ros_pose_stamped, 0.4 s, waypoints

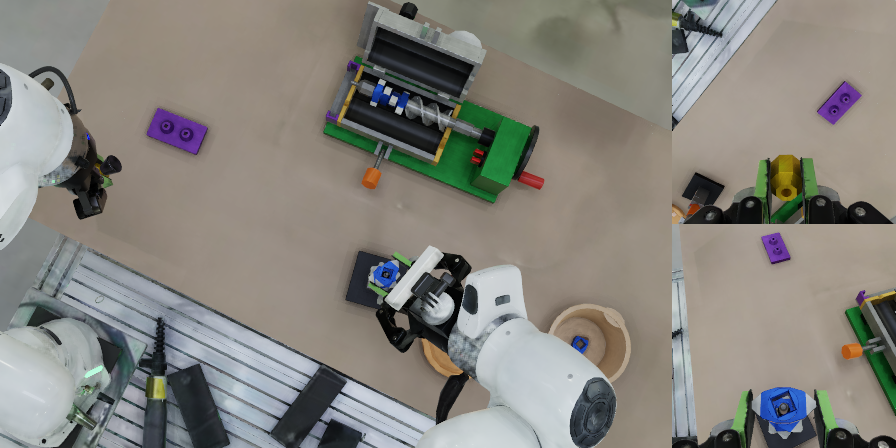R 353 -27 274, 17 68 -71, 97 -23 1, 43. L 303 356 344, 0 0 -100, 72 70 0, 23. Camera 275 16 1325, 10 5 -99, 44 -90 0
right_pose: {position: {x: 0.3532, y: -0.0273, z: 0.2741}, orientation: {x: -0.725, y: -0.575, z: -0.300, w: 0.233}}
right_gripper: {position: 0.0431}
left_pose: {position: {x: 0.3026, y: 0.3561, z: 0.3436}, orientation: {x: -0.388, y: -0.922, z: 0.001, w: 0.001}}
left_gripper: {position: 0.0226}

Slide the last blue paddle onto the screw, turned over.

right_pose: {position: {x: 0.3531, y: -0.0275, z: 0.2485}, orientation: {x: -0.718, y: -0.577, z: -0.308, w: 0.237}}
right_gripper: {position: 0.0027}
left_pose: {position: {x: 0.3025, y: 0.3559, z: 0.3434}, orientation: {x: -0.387, y: -0.922, z: 0.002, w: 0.001}}
left_gripper: {position: 0.0000}
